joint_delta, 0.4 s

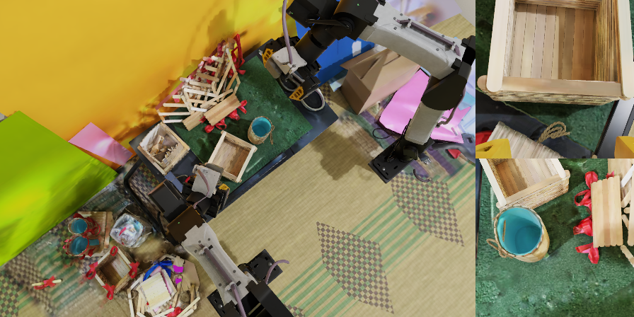R joints 25 106 112 -74 -28 -61, 340 -66 439, 10 57 -81, 99 0 12, 94. L joints 3 74 42 -37 42 55, 263 215 289, 30 -65 -70, -88 -47 7, 48. Camera 85 269 1184, 21 -16 -96, -62 -79 0

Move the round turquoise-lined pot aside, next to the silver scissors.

R540501492509553541500 L494501503503507502499
